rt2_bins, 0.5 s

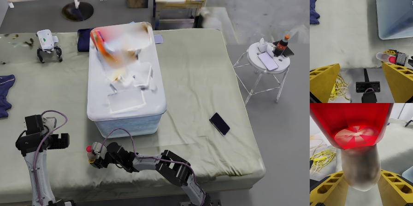R 270 214 120, 30 87 -38, 94 -33 -1, 52. L 270 355 315, 47 0 -88, -1 -100 0, 94. Camera -245 -8 1354, 55 -8 -83, -8 -100 4

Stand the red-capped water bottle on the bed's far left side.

0 112 185 128 128 129 135 222 128 128 128 128 128 128 0
